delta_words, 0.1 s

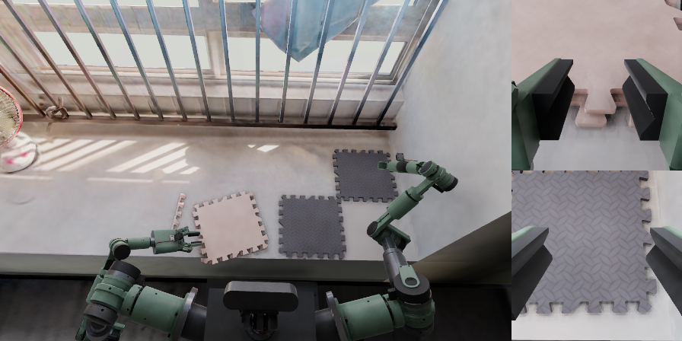R 576 1168 709, 3 84 55, 100 0 -6, 60. L -273 1323 434, 81 53 25, 29 0 -96, 33. Camera 1380, -1 86 51, 100 1 0

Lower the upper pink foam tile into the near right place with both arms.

R right 1 down 4 near 2 tipnear 1 open 1 L down 4 near 1 open 1
